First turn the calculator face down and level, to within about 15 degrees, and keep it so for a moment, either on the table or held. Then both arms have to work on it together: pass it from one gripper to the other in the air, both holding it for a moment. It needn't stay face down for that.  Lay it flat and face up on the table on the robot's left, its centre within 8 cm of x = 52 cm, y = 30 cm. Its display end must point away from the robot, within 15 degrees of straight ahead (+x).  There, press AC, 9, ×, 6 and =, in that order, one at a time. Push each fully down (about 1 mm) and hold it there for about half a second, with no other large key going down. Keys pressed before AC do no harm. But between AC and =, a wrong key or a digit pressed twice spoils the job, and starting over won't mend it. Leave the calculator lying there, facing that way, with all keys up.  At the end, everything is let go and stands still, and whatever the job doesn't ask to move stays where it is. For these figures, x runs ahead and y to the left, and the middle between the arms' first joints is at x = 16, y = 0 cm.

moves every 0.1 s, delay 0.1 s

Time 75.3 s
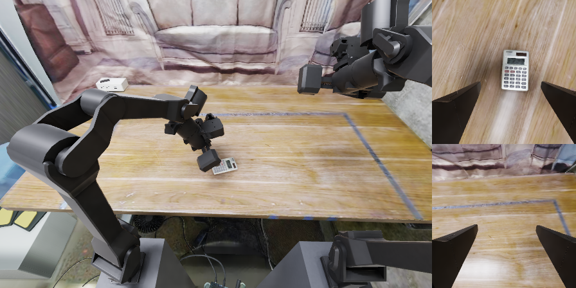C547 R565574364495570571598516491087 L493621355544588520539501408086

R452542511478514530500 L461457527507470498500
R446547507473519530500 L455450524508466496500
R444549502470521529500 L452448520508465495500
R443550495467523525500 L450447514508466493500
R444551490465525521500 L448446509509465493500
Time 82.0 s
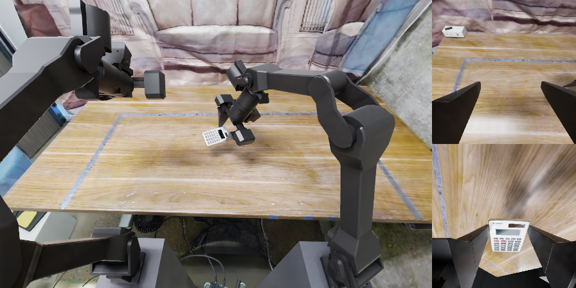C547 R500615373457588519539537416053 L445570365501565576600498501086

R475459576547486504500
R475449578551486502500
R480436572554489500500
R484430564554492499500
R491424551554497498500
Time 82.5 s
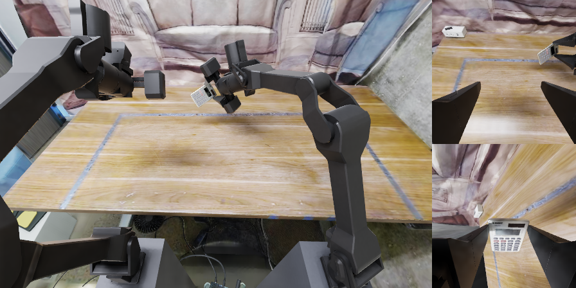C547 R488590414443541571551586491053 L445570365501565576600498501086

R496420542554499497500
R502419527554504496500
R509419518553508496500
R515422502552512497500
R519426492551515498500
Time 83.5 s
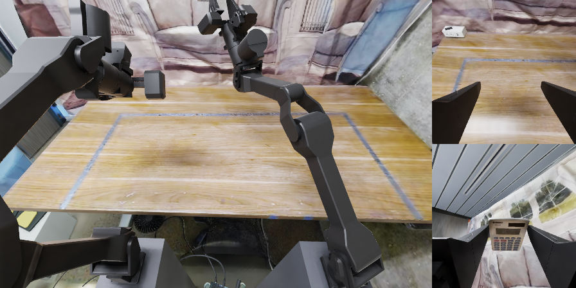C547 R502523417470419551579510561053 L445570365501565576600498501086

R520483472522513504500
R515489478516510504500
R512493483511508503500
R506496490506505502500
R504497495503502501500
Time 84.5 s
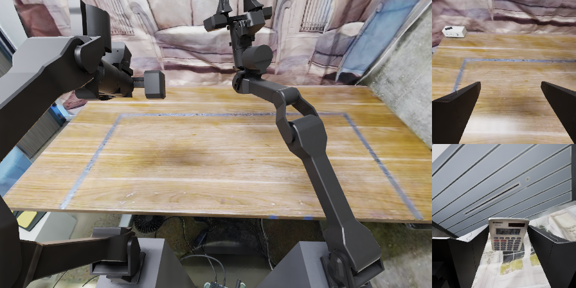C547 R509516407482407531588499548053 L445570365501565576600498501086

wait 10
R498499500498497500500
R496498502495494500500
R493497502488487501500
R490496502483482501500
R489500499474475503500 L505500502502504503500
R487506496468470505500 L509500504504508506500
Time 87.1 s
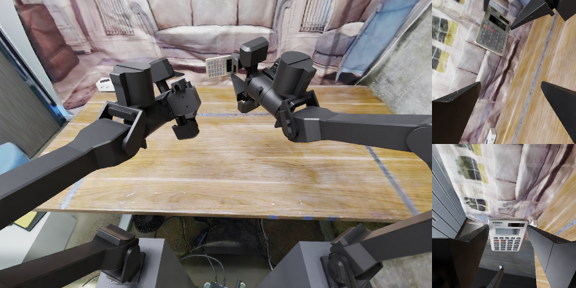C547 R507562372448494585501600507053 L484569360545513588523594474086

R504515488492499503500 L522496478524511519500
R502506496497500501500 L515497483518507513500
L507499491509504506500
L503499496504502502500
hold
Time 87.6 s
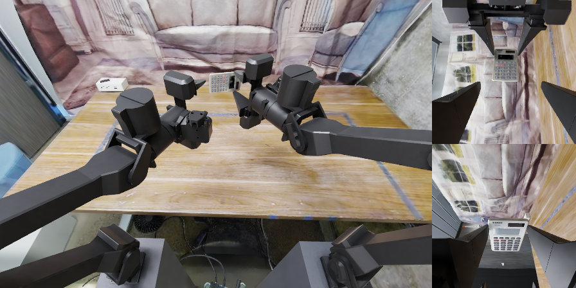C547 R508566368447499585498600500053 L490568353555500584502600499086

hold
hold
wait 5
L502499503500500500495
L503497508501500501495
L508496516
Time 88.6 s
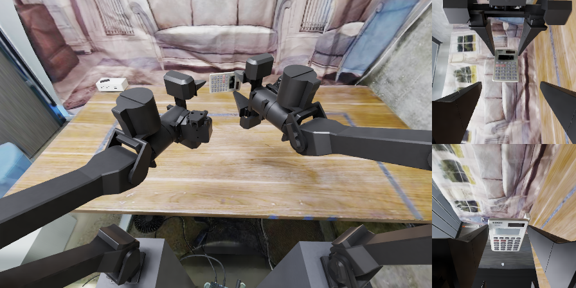C547 R508566368447499585499600500053 L491567354555500584502600499078

L511496522501501501500
L512496524502501501500
L512498525
L509499519501501501500
L507499513
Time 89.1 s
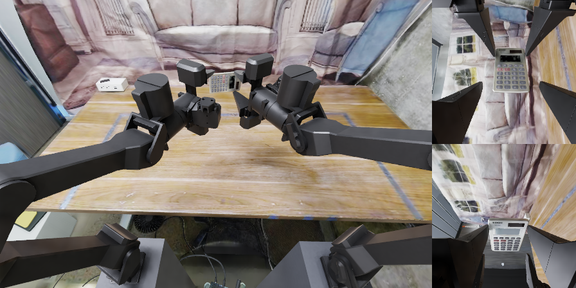C547 R508566368447499585499600500053 L496566364556499583500600501080

L504499506
L501500503
L500500500501500500466
L500501500500500500466
L501501500500500501481
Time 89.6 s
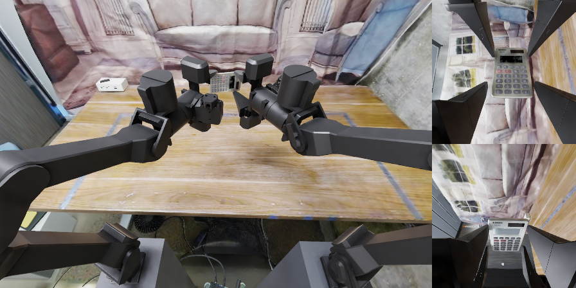C547 R508566368447499585499600501053 L497566366556498583500600502053

L501500500500500501494
R500500500500500500490 L500501500500500500494
L500501500500500500494
R500499500500500500504 L500500500500500500504
hold
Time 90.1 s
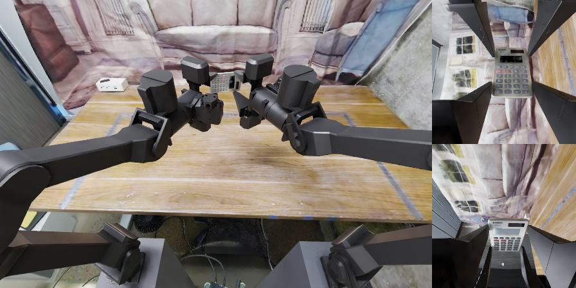C547 R508566368447499585499600501052 L497566366556499583500600501053

hold
hold
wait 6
R500500500500500500524
R500500500500500500524
R500500500500500500514
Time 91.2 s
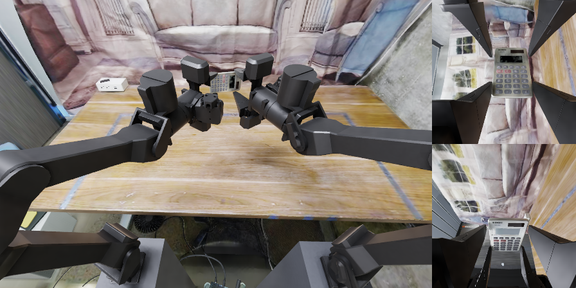C547 R508566368447499585499600501079 L497566367556499583499600502053

hold
hold
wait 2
R504500493500500500510
R508499487500500500510
R514500478500500500505 L498504501498500499500
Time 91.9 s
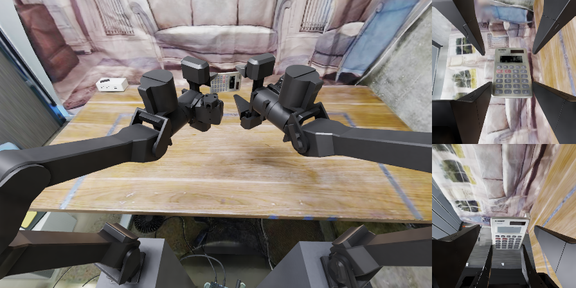C547 R510566366447499585499600501088 L497566367556499583499600502053

R519501473 L495505503497499498500
R523503482501502492500 L487515508491496495500
R524503494502505485500 L481523511487494492500
R531504512502508472500 L467536515480490487500
R537503523502510463500 L459544516475487483500
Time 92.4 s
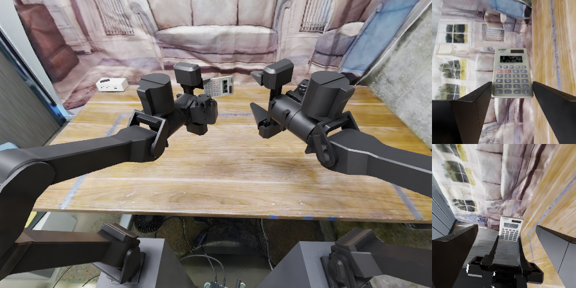C547 R522567360453507588518598501085 L489575370549508587511598485053

R548503525501509453500 L449553514471482477500
R554504521498508449500 L445557510470479474500
R560504512494504449500 L441559503470476471500
R562503504490501450500 L441558498471474470500
R560502494487497454500 L442556490473472469500
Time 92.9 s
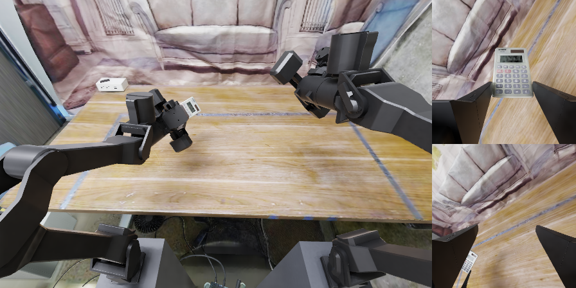C547 R551569368482542589586551493085 L462602374524538589563564456053

R556501487485495457500 L444554484475470469500
R544499484487494468500 L450550478478470470500
R531499484489494476500 L455546475480470472500
R517499491493497488500 L467536478484475477500
R507500496496498494500 L474528480488479482500
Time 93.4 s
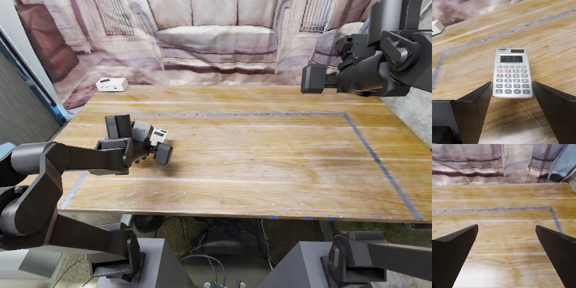C547 R571568361502563577600500498085 L437625364505563578598510486053

R502500499 L485517487493486489500
L491511491496491493500
L497504497498497497500
L498502498
hold
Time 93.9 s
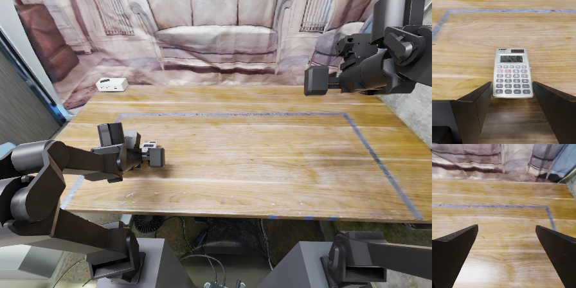C547 R571568361502564577600499498085 L433630360501568573600499500053

hold
hold
L500502500
L500504500
L500508500
L500510501
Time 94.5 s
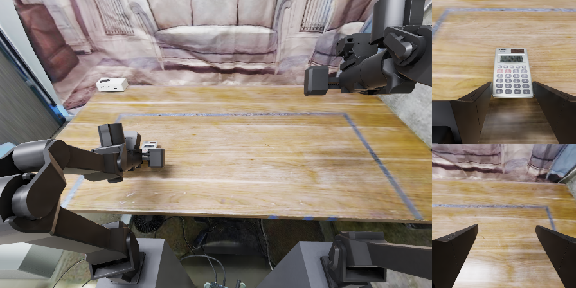C547 R571568361502564577600499498085 L433631360501568573600499499053

L500511500
L500510500
L499507499
L500503500
hold
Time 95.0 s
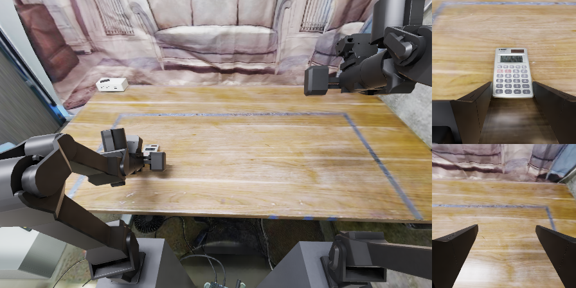C547 R571568361502564577600499498085 L433635360501568573600499499053

hold
L500501499500500500520
L500500499500500500520
L500500500500500500512
hold
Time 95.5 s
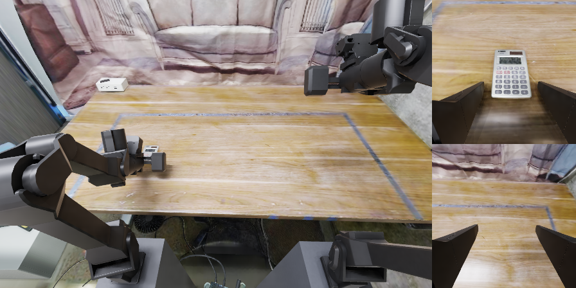C547 R571568361502564577600499498085 L433635360501568573600499499070

hold
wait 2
L500497501
L500493503
L500488503
L500484504
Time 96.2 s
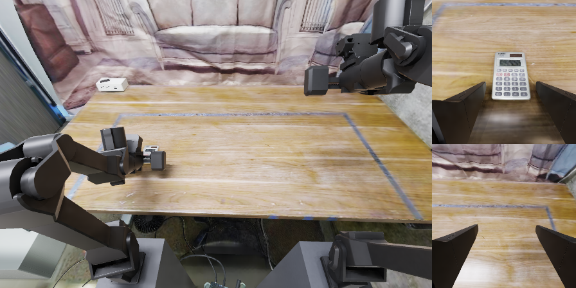C547 R571568361502564577600499498085 L433633361502568573600499499071

L500488502
L500492501
L500497500
L500498501
hold
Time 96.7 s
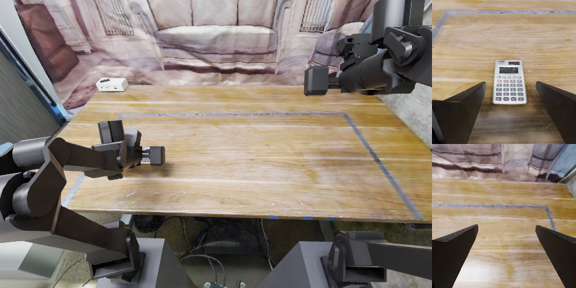C547 R571568361502564577600499498085 L433629362502568573600499499071

hold
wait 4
L500500501500500500460
L499501502499500500460
L496502504497500500460
L494503507496500500465
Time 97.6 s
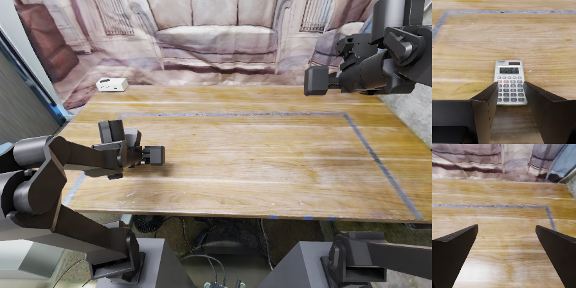C547 R571568361502564577600499498085 L432630363502569572600498499013

L494504508496500500487
L493505508496500501500
L493504507496500500500
L494504507496500500500
L496503505497500500500
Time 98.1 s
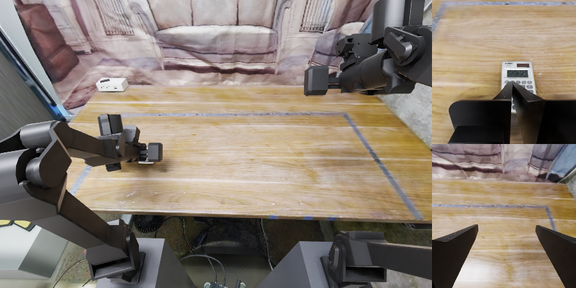C547 R571568361502564577600499498085 L429632366501574567600499500000

L497503503
L498504501
L499505501
L500505501499500500500
L501506500
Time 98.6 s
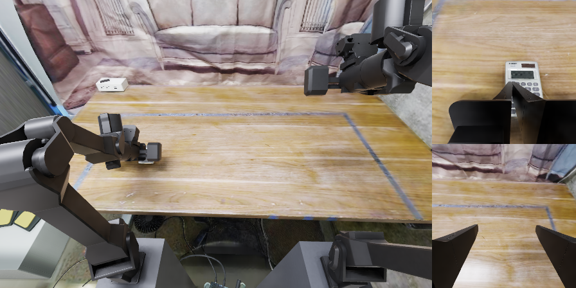C547 R571568361502564577600499498085 L428634367501576566600499500000

L500503501
L500502500
L500502499
hold
L501502499
L500502499
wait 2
L500496499
L500492499
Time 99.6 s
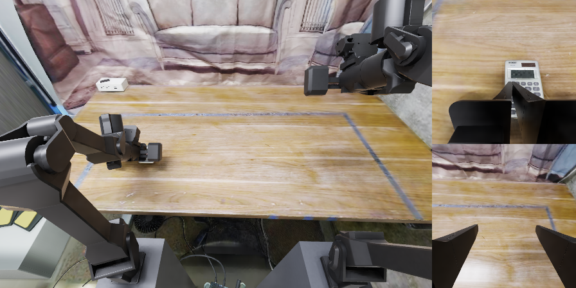C547 R571568361502564577600499498085 L428635367501575566600499499000

L506492498
L512493498
L516497497
L515501496
L508502498
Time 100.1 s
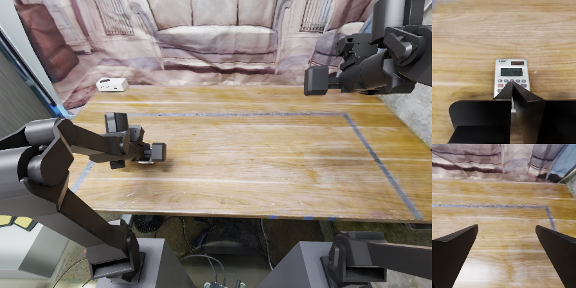C547 R571568361502564577600499498085 L434633365502576565600499499000

L502502501
L500503501
L500505501
L500503501
hold
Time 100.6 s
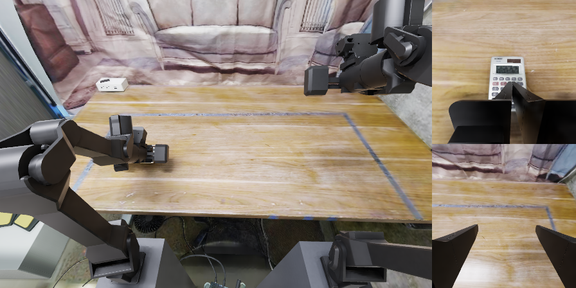C547 R571568361502564577600499498085 L434635366501575566600499499000

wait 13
L500502499
L500503499
L500502499
hold
L501501499
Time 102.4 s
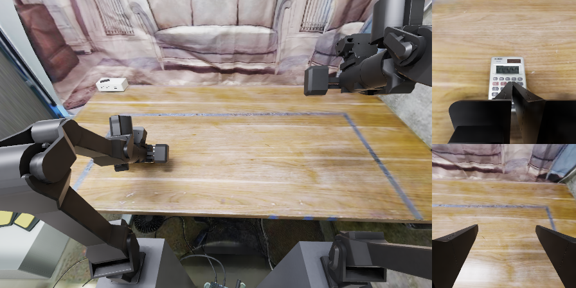C547 R571568361502564577600499498085 L434635366501575566600499499000

hold
hold
L500502499
L501502499
L500501498
L500502498
L500502498
hold
L501502499
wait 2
L500502498
L500501498
hold
L501502498
L500502499
L501502499
L501496499
L500491499
L503491498
L506493498
L508498497
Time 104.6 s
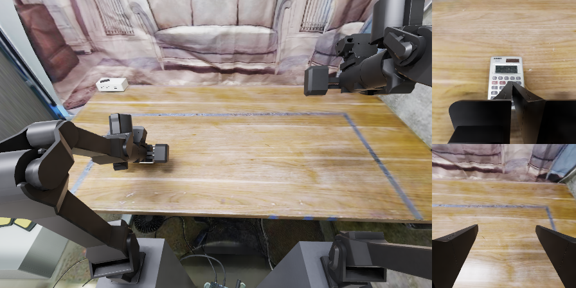C547 R571568361502564577600499498085 L436633364502576565600499499000

L508501496
L504502498
L501502500
L499504501
L500505501
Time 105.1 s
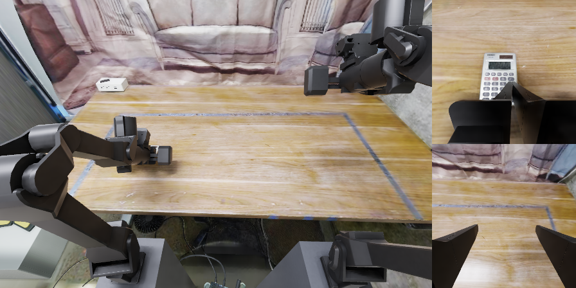C547 R571568361502564577600499498085 L437635363501576565600499499000

L500504501
L500502499
hold
L501502499
L500502499
L500502498
L500502498
hold
L500502498
L500502498
hold
L500502499
L500502499
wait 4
L500502498
hold
L500496498
L501491499
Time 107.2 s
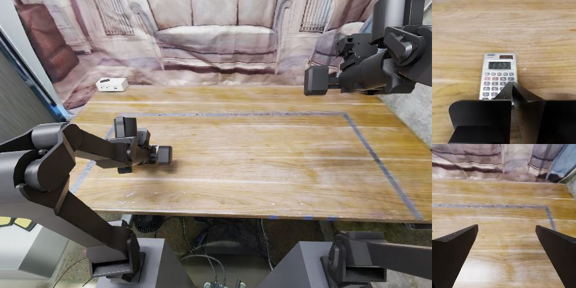C547 R571568361502564577600499498085 L437635364501575566600499499000

L497491501
L493493502
L491497502
L493499503
L496501502
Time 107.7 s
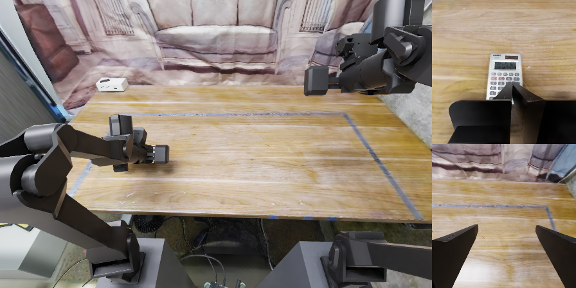C547 R571568361502564577600499498085 L434634363501576564600499500000

L498501502
L500504501
L500505502
L501503501
hold
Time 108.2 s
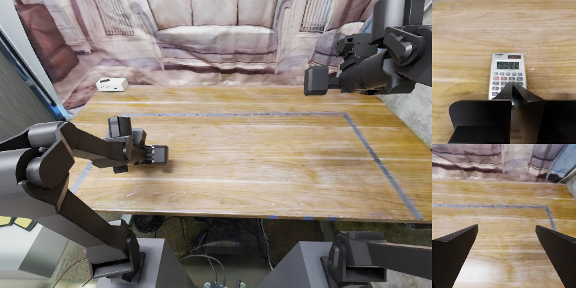C547 R571568361502564577600499498085 L434635364501575566600499499000

hold
L500502499
L501502499
hold
L500496499
L500491499
L500491496
L500493494
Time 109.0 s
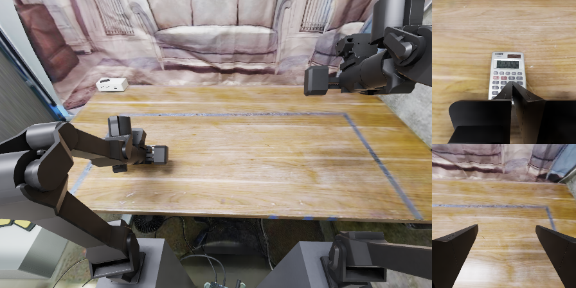C547 R571568361502564577600499498085 L434634363501576564600499499000

L500498492
L500500492
L500502496
L500502500
L500503502
